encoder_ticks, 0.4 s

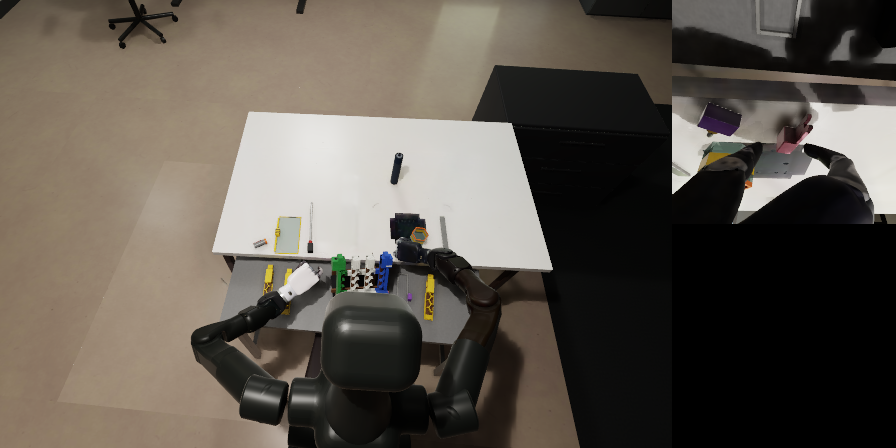R joints -68 -37 94 41 -72 -12 -35, 583 -181 27, 56 2 -83, -6 100 -1, 36, tips -10 82 174, -11 136 187, -17 88 124, -37 96 123, -56 103 119. L joints -34 47 -65 2 75 19 22, 471 155 41, 78 -15 -60, 25 -81 53, 34, tips -10 93 166, -12 152 169, 6 108 114, 22 106 114, 43 109 112. Camera -90 49 1281, 53 3 -85, 6 -100 1
1270,1626,3119,2518,1225,1913,1654,36,-10,82,174,-11,136,187,-17,88,124,-37,96,123,-56,103,119,1667,2580,1313,2066,2905,2265,2298,34,-10,93,166,-12,152,169,6,108,114,22,106,114,43,109,112

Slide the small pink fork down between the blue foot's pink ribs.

1260,1625,3136,2515,1236,1919,1654,34,-10,82,174,-11,136,187,-17,88,124,-37,96,123,-56,103,119,1650,2554,1345,2148,3101,2227,2296,40,-10,94,166,-12,151,169,6,108,114,22,106,114,43,109,112
